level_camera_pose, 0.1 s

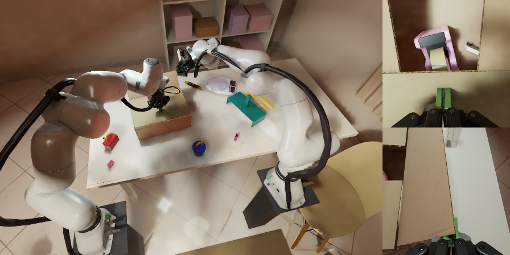R -106 894 1075, -77 63 -7, -24 -18 95, 0. L -185 937 816, -1 100 2, 95 0 32, 0. Camera 1084, 0 81 59, 100 0 0
R473723519423563493476482595000 L454734454499600502595500532000

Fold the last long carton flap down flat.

R475719513422562493478482596000 L452736456498600505595500532000
